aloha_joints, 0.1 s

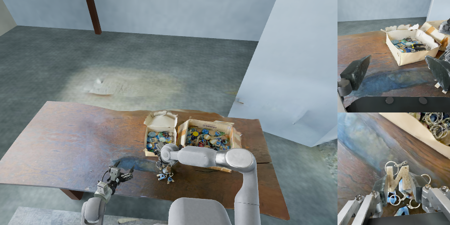R joints -135 -86 93 83 147 -41 36, 494 152 63, 21 20 -96, 70 -72 0, 37. L joints 96 -60 -72 -135 -41 33 23, 420 338 199, 93 -25 -26, -26 -97 0, 88. Camera -52 79 1188, 67 4 -74, 9 -100 3
[1.677, -1.054, -1.251, -2.352, -0.718, 0.584, 0.406, 1.00, -2.348, -1.503, 1.627, 1.450, 2.569, -0.709, 0.637, 0.42]

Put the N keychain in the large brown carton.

[1.677, -1.054, -1.251, -2.352, -0.718, 0.584, 0.406, 1.00, -2.331, -1.492, 1.635, 1.452, 2.571, -0.717, 0.634, 0.00]
